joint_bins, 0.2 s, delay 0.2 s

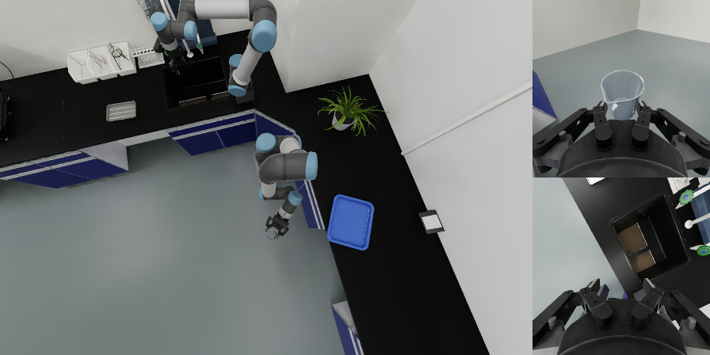R joints -199 -115 117 -96 -91 11, 351 -284 438, 6 -3 -100, -51 -86 0, 85. L joints -105 -55 138 -223 -118 21, 121 808 199, 63 53 -57, 64 -76 0, 54. Camera 140 763 1468, -7 -23 -97, -95 30 0

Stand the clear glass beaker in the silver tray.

137 134 131 109 132 103 255 108 124 130 133 121 135 41
